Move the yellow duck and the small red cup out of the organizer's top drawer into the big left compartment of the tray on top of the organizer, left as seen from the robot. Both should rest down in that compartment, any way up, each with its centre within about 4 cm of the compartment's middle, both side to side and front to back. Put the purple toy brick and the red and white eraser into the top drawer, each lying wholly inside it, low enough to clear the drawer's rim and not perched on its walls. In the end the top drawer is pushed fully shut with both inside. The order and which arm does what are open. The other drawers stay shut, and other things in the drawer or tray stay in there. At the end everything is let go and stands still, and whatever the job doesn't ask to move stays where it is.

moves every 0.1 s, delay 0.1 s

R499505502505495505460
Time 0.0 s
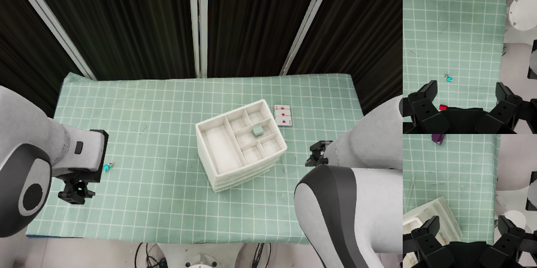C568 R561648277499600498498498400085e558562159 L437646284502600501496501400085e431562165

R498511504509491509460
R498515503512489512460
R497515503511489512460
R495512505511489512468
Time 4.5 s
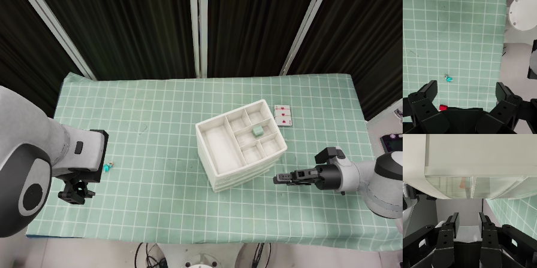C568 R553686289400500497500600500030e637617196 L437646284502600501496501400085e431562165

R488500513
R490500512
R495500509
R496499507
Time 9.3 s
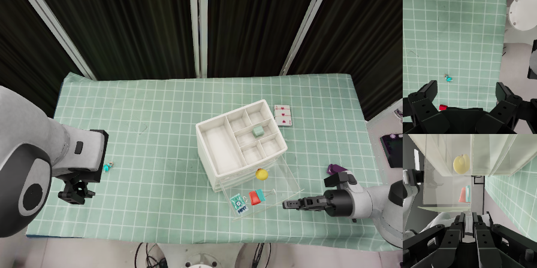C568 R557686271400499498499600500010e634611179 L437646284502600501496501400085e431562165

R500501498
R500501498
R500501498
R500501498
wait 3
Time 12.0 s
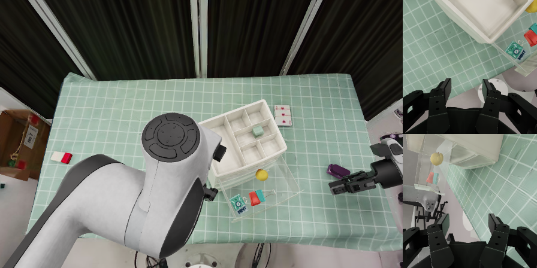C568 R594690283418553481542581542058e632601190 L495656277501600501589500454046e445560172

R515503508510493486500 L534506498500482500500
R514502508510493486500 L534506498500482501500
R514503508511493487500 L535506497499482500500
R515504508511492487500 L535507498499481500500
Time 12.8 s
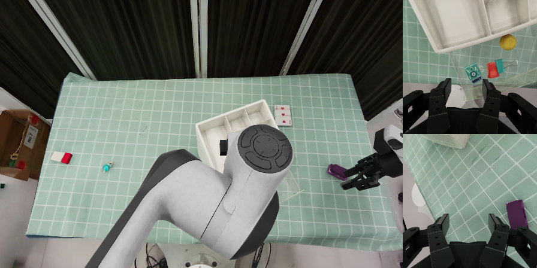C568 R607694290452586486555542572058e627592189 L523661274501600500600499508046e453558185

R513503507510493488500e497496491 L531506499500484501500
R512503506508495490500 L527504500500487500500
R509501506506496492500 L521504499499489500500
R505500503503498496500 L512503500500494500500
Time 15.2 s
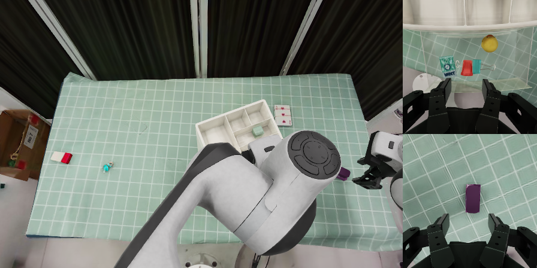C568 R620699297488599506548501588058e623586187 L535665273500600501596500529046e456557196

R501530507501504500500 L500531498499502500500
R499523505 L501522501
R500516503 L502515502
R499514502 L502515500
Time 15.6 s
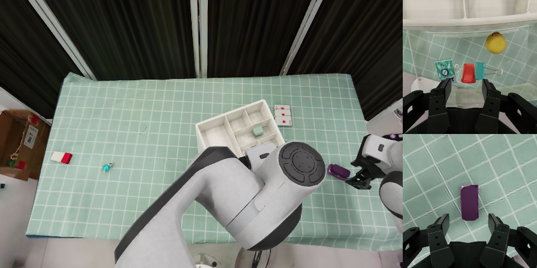C568 R620709298488599507551500586058e625589191 L534675273499600500596501528046e455556204

R499513502 L501513499
R499510502 L501510500
R500507502 L502506499
R500506501 L502506500
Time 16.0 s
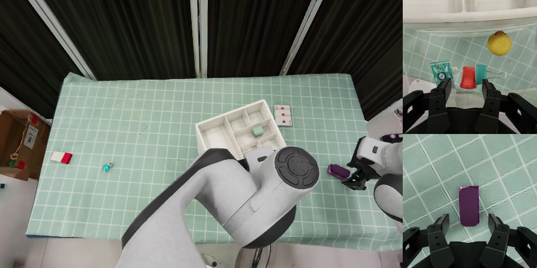C568 R619713299488599507551500586058e627591193 L534680273499600500596501528046e457557206

R500507501 L501505500
R499508501 L500507501
R499508502 L501507500
R499505501 L502504500
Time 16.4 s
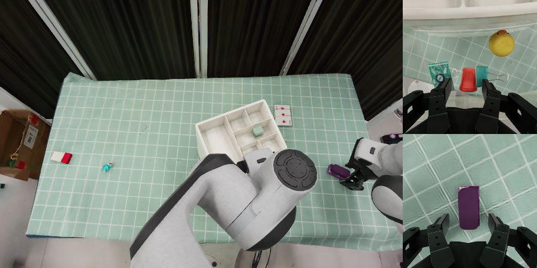C568 R619716299488599507551500586058e628592194 L534682273499600500596501528046e460558204

R500502501
L502499500
hold
hold
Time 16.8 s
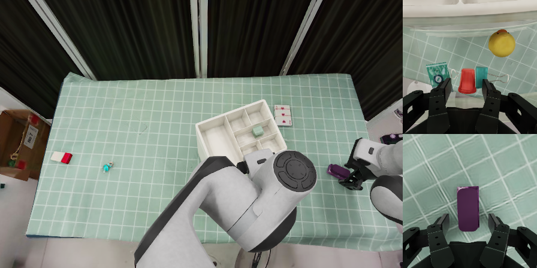C568 R619716299488599507551500586058e628593195 L535683273500600500596500528046e461558203

hold
hold
hold
hold
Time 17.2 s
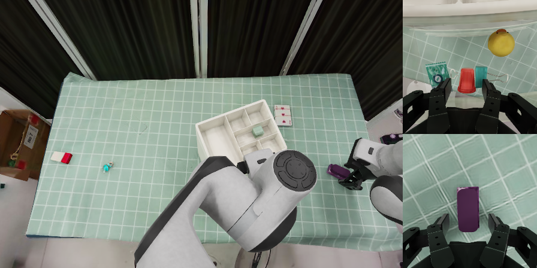C568 R619716299488599507551500586058e628593195 L535683273500600500596500528046e461558203

hold
R500500499500500500460 L500500500500500500460
R500500499500500500460 L500499500500500500460
R500500500500500500460 L500500500500500500460
R499500500500500500460 L499500500500500500467
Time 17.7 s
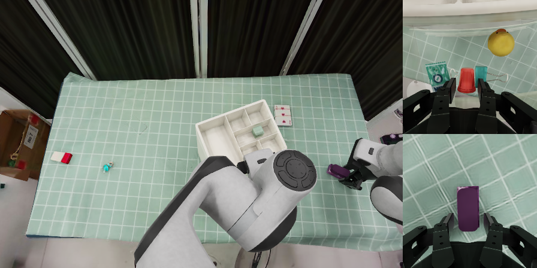C568 R619716299488599507551500586035e628593194 L535682273500600500596500528027e461558204

R499500500500500500465 L499500500500500500473
R500500500500500500471 L499500500500500500473
R500500500500500500471 L500500500500501500473
R500500500500500500471
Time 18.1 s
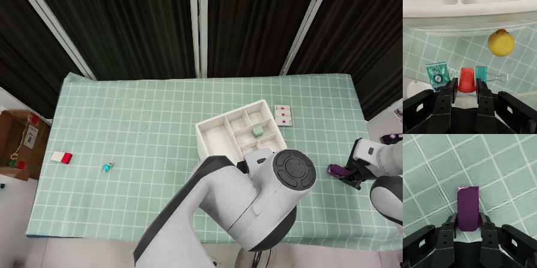C568 R619716299488599507551500586029e628593194 L535682273500600499596500527027e461558204

hold
hold
R502493500 L499485500
R504486500 L499475500
R504488499 L499476499
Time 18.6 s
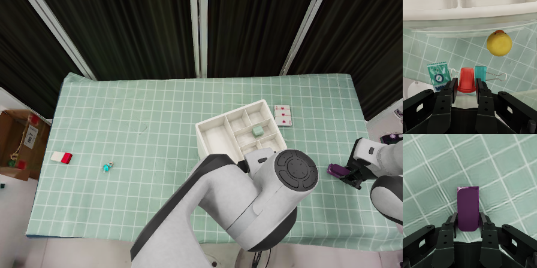C568 R620714300488599508551499586029e628593194 L535677273500600500596500527027e458557203

R503489498 L497477501e502500477
R501488499 L496468501502499501490e514503450
R504482499 L496460499
R505481498 L493464500499499500490
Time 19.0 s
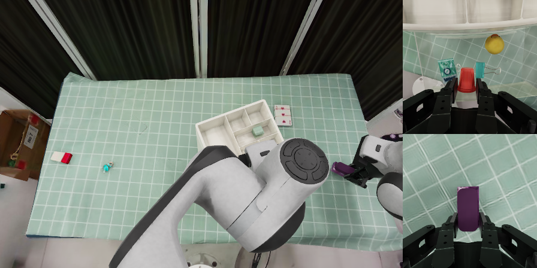C568 R621709299488599508551499586029e626591191 L534665273499600501596501528027e455557197

R503483498 L487472511498498499490
R503483499 L485474518
R504483499 L486477517500499499490
R502490499 L486486520500498500490
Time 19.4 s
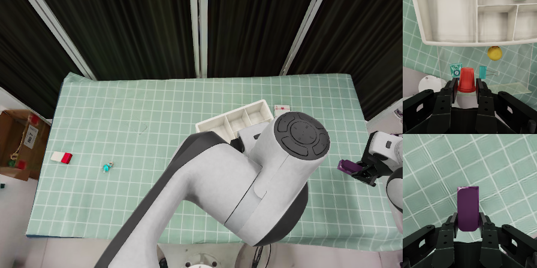C568 R623702299488599508551499586029e625588189 L528655279500600500595500531027e455557192

R500497499 L484494526
L483498530500499500490
L484498531
L484498531500499500490
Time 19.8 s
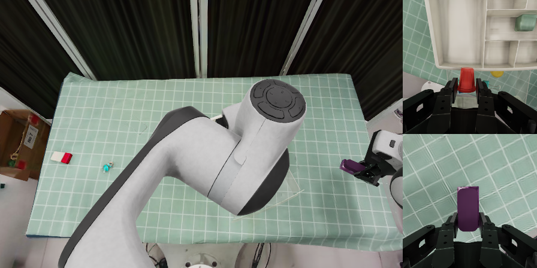C568 R623701299488599507551500586029e624588188 L520654290500600499594500533027e454556197

L485498530
L486499531500498500490
L485499531
L486500529500498500490
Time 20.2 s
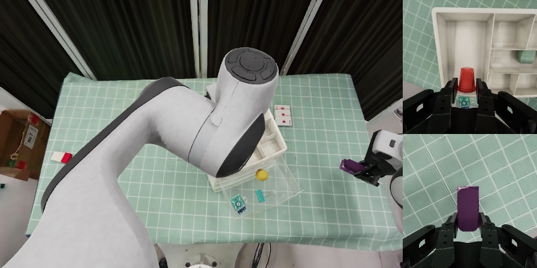C568 R623701299488599507551500586029e624587188 L513654303500600499593501536027e450555207

L493499517
L498509508
L500515503
L498519506
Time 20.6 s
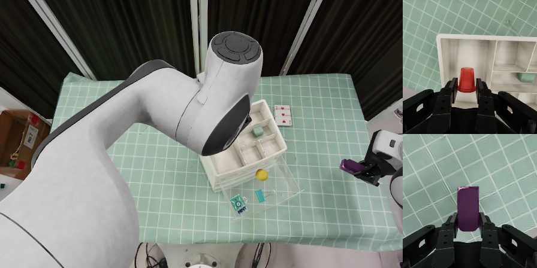C568 R623701299488599507551500586029e624587188 L511657308499600499593501537027e447556215

L497514508
L498509506
L501505503
L501506501
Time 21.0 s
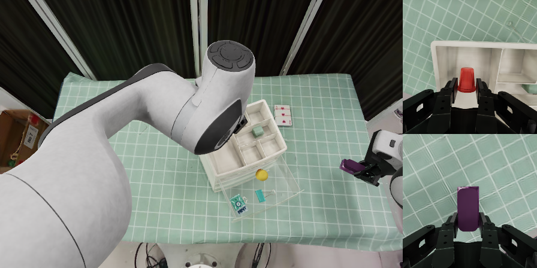C568 R623701299488599507551500586029e624587188 L510662310500600499593501537027e444556220

L501506501
L501507501
L501507501
L501506501
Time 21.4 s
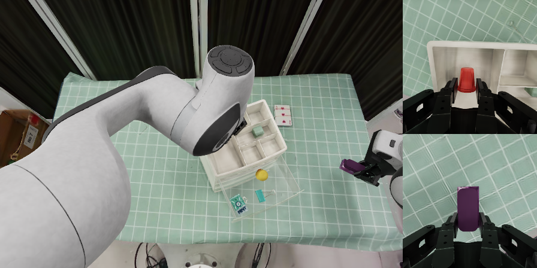C568 R623701299488599507551500586029e624587188 L510664310500600499593501537027e443556222

L501503501
hold
hold
hold
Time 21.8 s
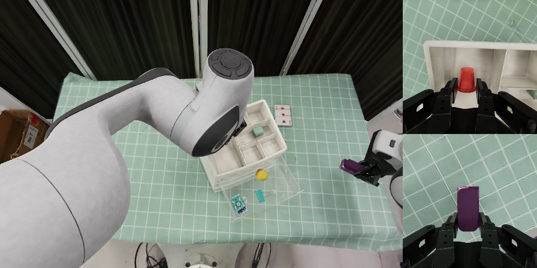C568 R623701299488599507551500586029e624587188 L510665310500600499593501537027e442557223

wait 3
L500500500501500500514
L500500500501500500506
L499500500500500500506
L499500499
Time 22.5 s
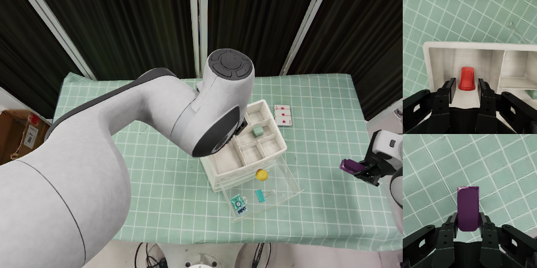C568 R623701299488599507551500586029e624587188 L510665310500600500593500537033e443556221

L502478498
L505455495
L514458487504500502500
L524480478508500503500
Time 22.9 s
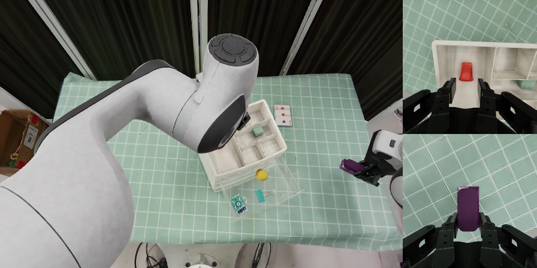C568 R623701299488599507551500586029e624587188 L513651309499600502593500537033e447556213

L528501476509500503500
L525503480508500503500
L525503482507500503500
L527509480507500503500
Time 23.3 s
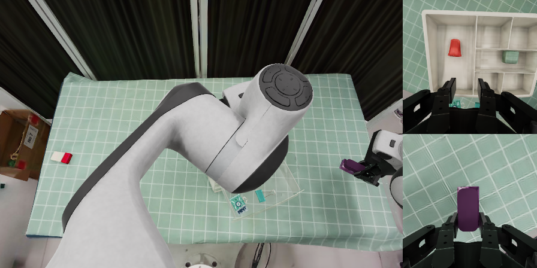C568 R623701299488599507551500586029e624587188 L524652299495599513593500536033e454556202

L515507489505499502500
L514508490506499503500
L517512489508500503500
L525517482510500504500
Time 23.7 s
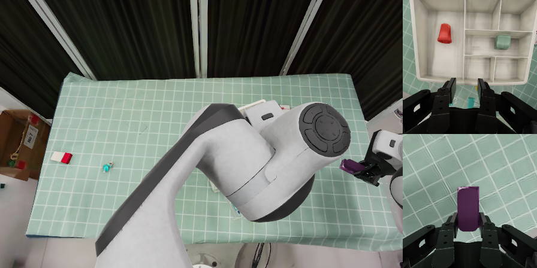C568 R623701299488599507551500586029e624587188 L532656293491597522593500536033e457557199

L517512487507500503500e508503495
L510508495505500502500e508503498
L509508496504500501500
L511511492504500502500
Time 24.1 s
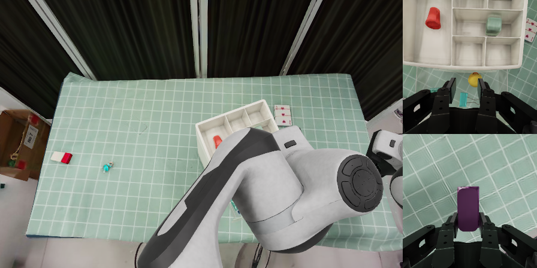C568 R623701299488599507551500586029e624587188 L538660288488595531593500536033e461558196

L510509492504500502500
L507506497503499501500
L505504499502499500500
L505504497502500501500
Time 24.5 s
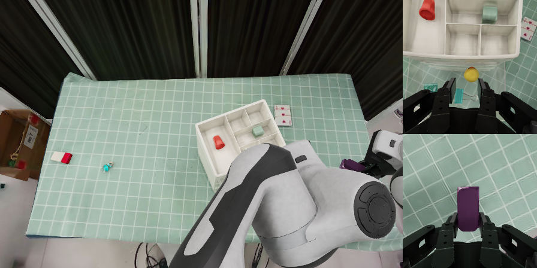C568 R623701299488599507551500586029e624587188 L541663286486593535593500537033e465560193

L506504496
L505505497502500501500
L505505498
L503503499
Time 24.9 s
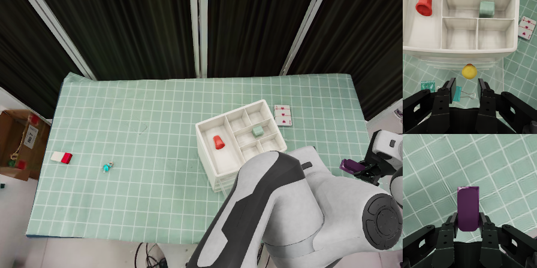C568 R623701299488599507551500586029e624587188 L543664284485592537593500536033e467561191

hold
hold
hold
hold
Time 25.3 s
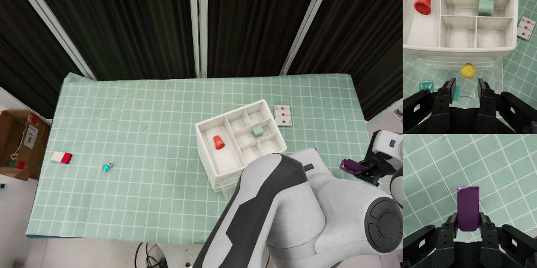C568 R623701299488599507551500586029e624587188 L544665284485592537593500537033e468562191

hold
L498514505501500500523
L497526510501500500523
L496529512501500500520
L498522509500500500511
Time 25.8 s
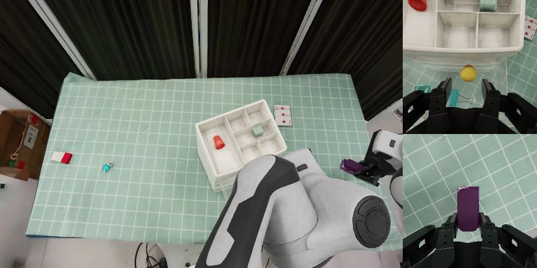C568 R623701299488599507551500586029e624587188 L542673287485591538593500537054e472564191

L500514506
L499513507
L499512506
L500510504
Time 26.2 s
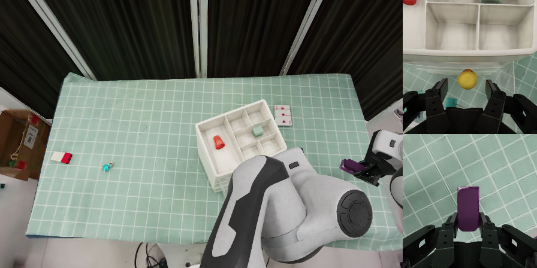C568 R623701299488599507551500586029e624587188 L542678289485591538593500537056e476566192

L500507503
L499505503
L499506503
L499507503
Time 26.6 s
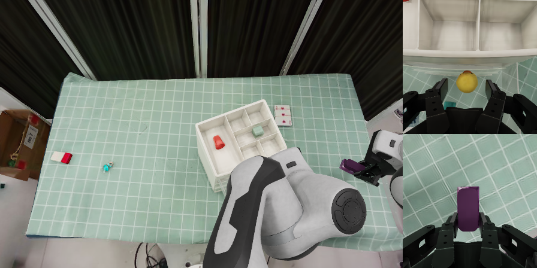C568 R623701299488599507551500586029e624587188 L542680290485591538593500537056e478567193

L499508504
L500504502
L500502501
hold
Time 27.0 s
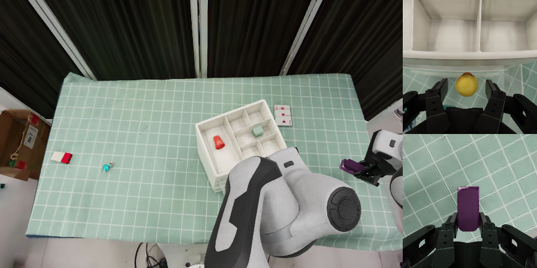C568 R623701299488599507551500586029e624587188 L541682291485591538593500537056e479568193

hold
L500500500500500499460
L500500500500500499460
L500500500500500500460
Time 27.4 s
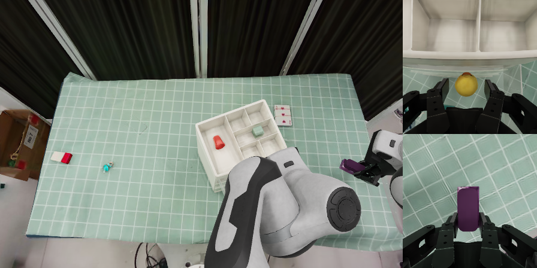C568 R623701299488599507551500586029e624587188 L542682291485591538593500537043e479568193

L500500500500500500460
L500499500500500500467
L500500500500500500475
L500500500500500500474
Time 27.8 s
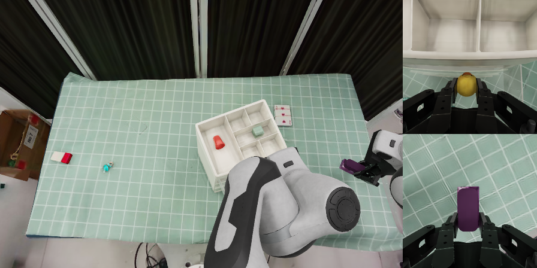C568 R623701299488599507551500586029e624587188 L541682291485591538593500537026e478567193

L500500500500500500474
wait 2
L502480493
L504460485
L496447483
L486450489
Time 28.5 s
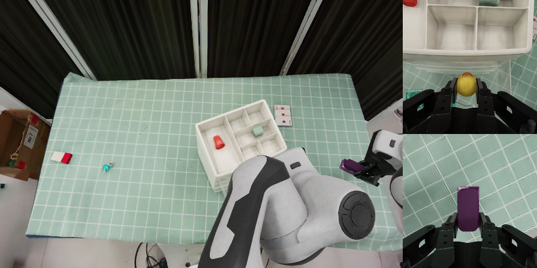C568 R623701299488599507551500586029e624587188 L543669286486592538593499536026e471564191

L473458499e466487487
L469462502e474493476
L468474510
L469487516
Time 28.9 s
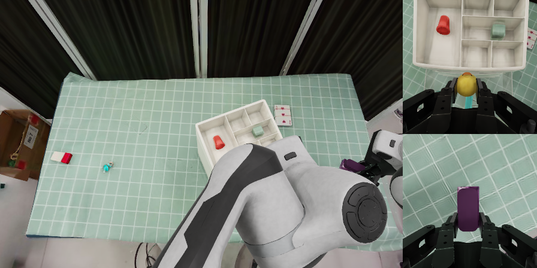C568 R623701299488599507551500586029e624587188 L531654288485591538593500537026e459559188

L472497519
L474497521
L475498519
L475499519
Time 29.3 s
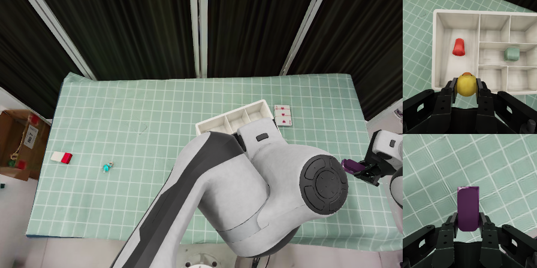C568 R623701299488599507551500586029e624587188 L519653296485592537593500537026e457558186

L483509513
L493515506
L498518502
L498513505
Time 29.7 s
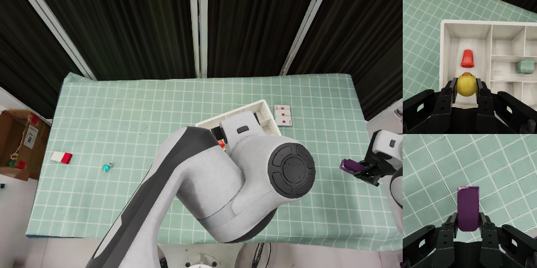C568 R623701299488599507551500586029e624587188 L514658300485592537593500537026e457558188

L498509505
L500507503
L500506501
L501506501
